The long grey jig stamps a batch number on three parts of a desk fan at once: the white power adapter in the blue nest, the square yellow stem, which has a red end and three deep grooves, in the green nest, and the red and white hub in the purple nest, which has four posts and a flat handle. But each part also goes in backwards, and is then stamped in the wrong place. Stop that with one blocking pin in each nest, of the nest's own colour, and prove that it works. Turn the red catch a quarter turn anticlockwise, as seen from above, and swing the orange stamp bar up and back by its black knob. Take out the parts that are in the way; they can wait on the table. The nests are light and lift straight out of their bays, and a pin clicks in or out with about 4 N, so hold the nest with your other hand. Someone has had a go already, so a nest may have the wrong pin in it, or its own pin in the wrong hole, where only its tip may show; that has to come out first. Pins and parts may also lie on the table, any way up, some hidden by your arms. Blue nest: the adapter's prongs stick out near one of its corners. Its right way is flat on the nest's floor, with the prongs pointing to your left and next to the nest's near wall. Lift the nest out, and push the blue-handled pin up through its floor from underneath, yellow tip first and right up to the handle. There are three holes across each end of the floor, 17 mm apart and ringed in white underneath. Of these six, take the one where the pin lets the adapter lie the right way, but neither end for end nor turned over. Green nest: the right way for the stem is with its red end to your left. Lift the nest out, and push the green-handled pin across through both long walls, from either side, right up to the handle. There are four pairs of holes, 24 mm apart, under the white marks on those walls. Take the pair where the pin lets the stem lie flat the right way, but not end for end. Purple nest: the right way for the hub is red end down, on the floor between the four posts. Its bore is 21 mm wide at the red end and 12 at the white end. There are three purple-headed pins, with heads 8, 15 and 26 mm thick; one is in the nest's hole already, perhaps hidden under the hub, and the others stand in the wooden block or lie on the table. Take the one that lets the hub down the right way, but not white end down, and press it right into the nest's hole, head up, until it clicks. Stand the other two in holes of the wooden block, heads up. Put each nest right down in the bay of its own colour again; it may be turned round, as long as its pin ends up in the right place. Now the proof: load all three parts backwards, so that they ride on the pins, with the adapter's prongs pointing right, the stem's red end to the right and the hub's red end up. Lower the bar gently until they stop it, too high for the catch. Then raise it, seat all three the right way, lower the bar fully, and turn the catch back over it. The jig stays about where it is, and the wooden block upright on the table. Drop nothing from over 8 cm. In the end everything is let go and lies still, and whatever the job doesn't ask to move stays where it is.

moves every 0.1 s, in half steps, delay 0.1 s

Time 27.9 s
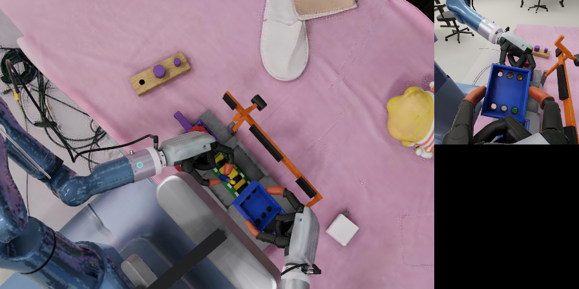C582 R524793262427551544555506584063e557738154 L508811278567536435567509574013e403756300

L521486489490500493492
L520488491491500495492
L515488492491500495492
L511490497496500496492
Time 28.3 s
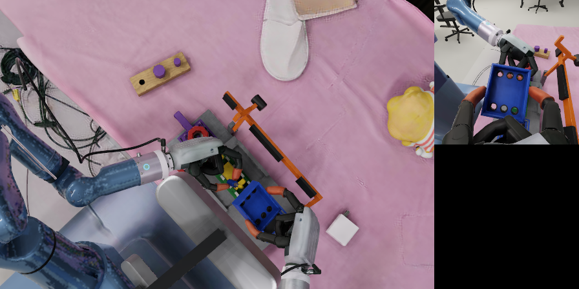C582 R524793262427551545555506584063e557738154 L512809276568528433567512573013e405757300

L511492497496500496492
L511492497496500496492
L510494495496500496492
L510492495
